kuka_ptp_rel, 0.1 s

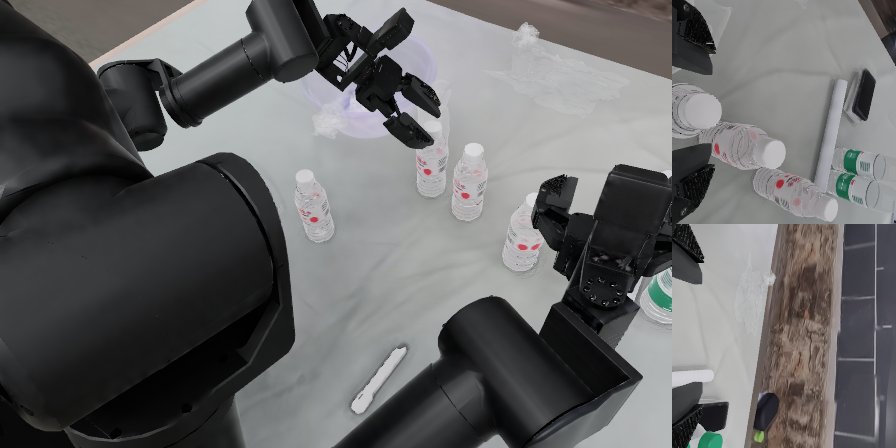R joints 14 -7 -26 -129 -6 36 37, 484 -329 289, 93 27 -25, 28 -96 2, 82. L joints -31 14 -32 -92 -6 51 -49, 544 -12 168, 34 -65 -68, -89 -46 0, 62. Camera 16 -397 776, 34 50 -80, 69 -71 -15

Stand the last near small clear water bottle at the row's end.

L: PTP_REL {A1 0.08, A2 0.08, A3 0.03, A4 -0.39, A5 0.05, A6 0.10, A7 -0.10}
L: GRIP(62.3)
